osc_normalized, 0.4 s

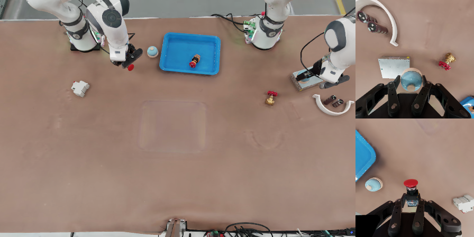R 209 -260 105, -16 -14 -98, 72 -70 -2, 35. L 312 646 110, -22 -7 -97, 37 -93 -2, 65. Camera 864 33 1039, -34 -1 -94, 0 100 -2

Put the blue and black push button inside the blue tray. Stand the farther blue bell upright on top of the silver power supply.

[-0.186, 0.596, -0.040, -0.002, -0.005, 0.167, 0.99, -0.121, 0.304, -0.047, 0.006, 0.005, -0.003, 0.39]
